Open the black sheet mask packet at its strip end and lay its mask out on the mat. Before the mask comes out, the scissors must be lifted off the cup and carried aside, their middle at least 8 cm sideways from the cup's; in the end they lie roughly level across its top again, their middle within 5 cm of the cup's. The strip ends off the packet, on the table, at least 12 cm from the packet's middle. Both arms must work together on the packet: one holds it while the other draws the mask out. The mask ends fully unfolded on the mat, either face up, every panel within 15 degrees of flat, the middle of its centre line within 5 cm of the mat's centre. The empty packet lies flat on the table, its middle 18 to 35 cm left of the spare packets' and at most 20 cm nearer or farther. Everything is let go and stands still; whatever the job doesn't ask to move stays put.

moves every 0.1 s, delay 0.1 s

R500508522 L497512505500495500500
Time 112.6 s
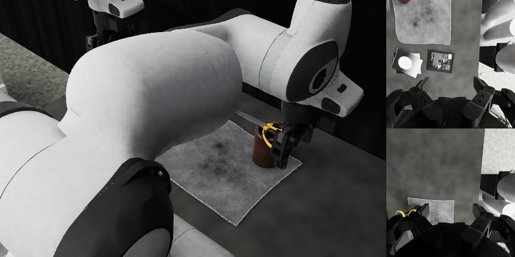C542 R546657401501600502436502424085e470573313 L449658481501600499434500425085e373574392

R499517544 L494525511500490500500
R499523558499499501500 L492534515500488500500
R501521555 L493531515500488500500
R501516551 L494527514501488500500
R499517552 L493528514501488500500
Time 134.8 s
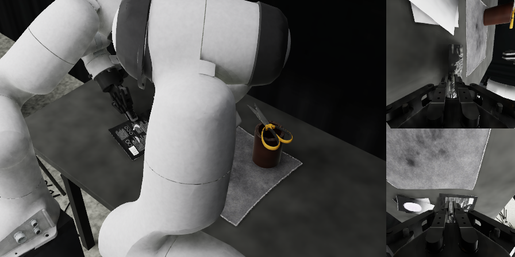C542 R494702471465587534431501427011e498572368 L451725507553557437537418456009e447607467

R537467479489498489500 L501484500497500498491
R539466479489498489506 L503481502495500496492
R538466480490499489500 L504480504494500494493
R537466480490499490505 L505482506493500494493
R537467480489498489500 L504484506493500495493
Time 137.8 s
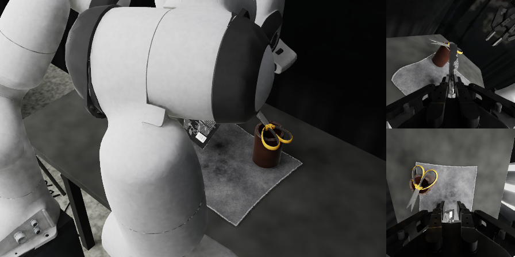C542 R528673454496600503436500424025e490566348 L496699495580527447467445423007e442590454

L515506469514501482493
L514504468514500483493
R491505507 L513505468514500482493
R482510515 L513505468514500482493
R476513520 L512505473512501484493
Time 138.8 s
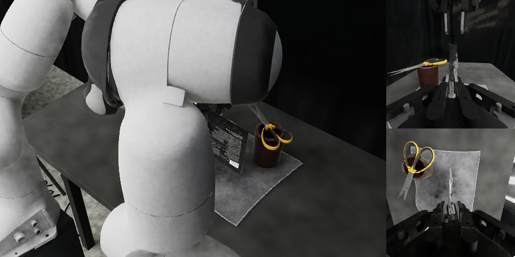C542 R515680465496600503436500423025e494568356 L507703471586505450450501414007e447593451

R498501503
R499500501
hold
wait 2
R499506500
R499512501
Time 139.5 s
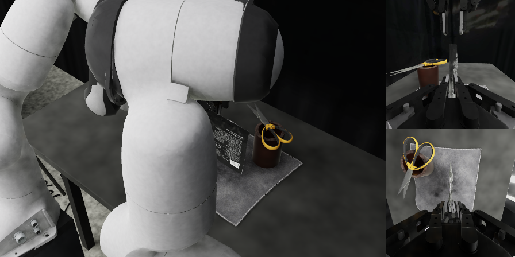C542 R514681465496600503436500424025e495568358 L507704471587505450450501413007e447593451

R499515501500500499500
R499513502
R499509501
R499509501
R500506500
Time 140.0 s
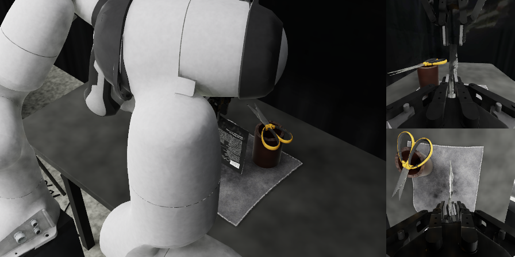C542 R514687466497600503436500424025e496569360 L507704471587505450450501413007e447593451

R500502500
R500499500500500500475
R500500500500500500475
R500500500500500500479
R500500500500500500489
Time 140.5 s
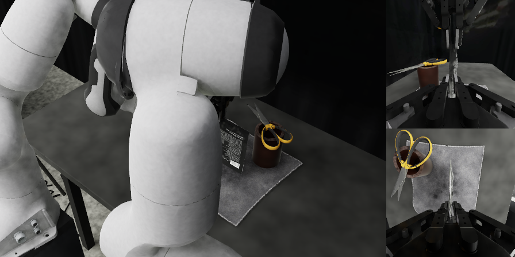C542 R514688466497600503436500424002e496569360 L507704471587505450450501413007e447593451

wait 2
R500497499
R500494499
R500491499
R500491500
R500488500 L499502501
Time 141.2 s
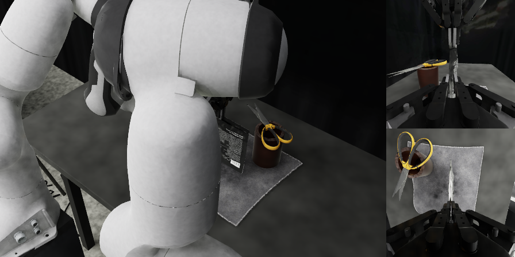C542 R514685466497600503435501424002e495569359 L507704471587506451450501413007e447593451

R500487499
R500486499
R500487499
R500493499
R500498499
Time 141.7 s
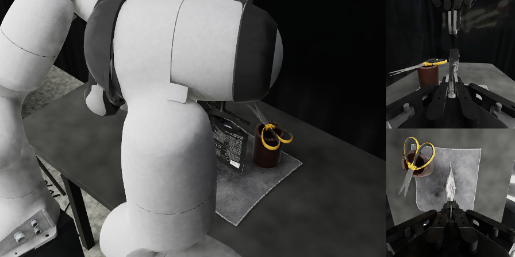C542 R514679465497600503435501424002e494568356 L507704471587505450450501413007e447593451

hold
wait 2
R518503482 L500505499
R536506464499500499498 L499509499
R547507454 L500512499
R540506459 L501510501500500500493
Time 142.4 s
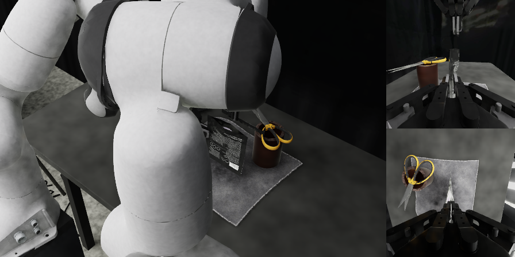C542 R527681453498600502435500424002e492567351 L507707470586505450450500413007e449595451

R538506461500500500498 L502510501
R541507458499500499498 L501510501501500501493
R539510462 L501508500
R535514466 L501504500
R530522472500499499498 L502503500
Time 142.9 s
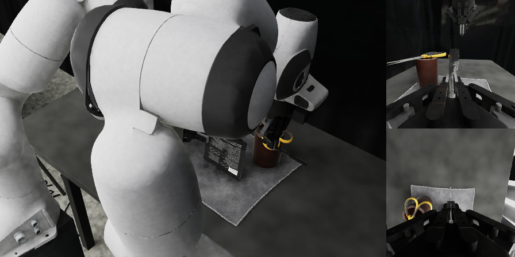C542 R547686433499600501435500424002e493566346 L507710471586506450449500414007e451598453

R528527475 L501505500
R522536483 L501505500
R519541487 L501505500
R514548493 L501504500
R511552496 L501503500
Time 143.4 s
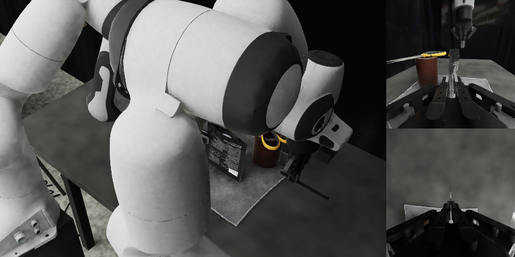C542 R558705423499600500435499424002e502569353 L507712471586506450449500414007e452599453

R510554498 L501503500
R510554498 L501503500
R508541500 L501503500
R505529502 L501502500
R502516502 L501502500
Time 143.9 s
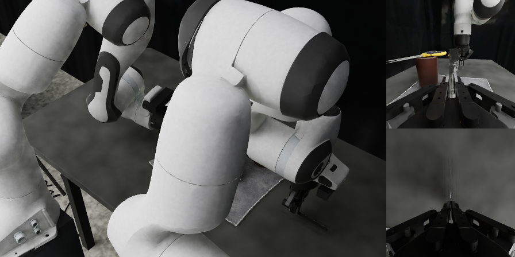C542 R561730422499600500436500423002e518577368 L507712471586506450450500414007e452600453

R501515501 L501502500
R501509501
R501503501
hold
hold
